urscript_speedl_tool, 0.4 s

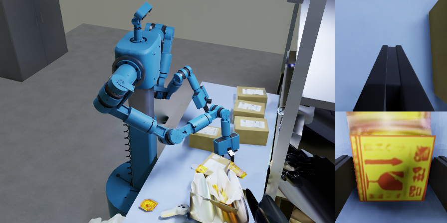R 334 1310 1421, 12 98 -16, -89 4 -45, 57. L 248 1196 1738, 44 88 -20, -33 -5 -94, 0. Base. Camera 1330, 0 56 83, 100 0 0

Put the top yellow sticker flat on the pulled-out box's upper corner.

speedl(in_tool([0.001, 0.000, -0.001, 0.00, 0.00, 0.00]), a=5) # right
rq_move(92) # right
speedl(in_tool([0.000, 0.000, 0.000, 0.00, 0.00, 0.00]), a=5) # left
rq_move(255) # left
set_base([0.000, 0.000, 0.000])
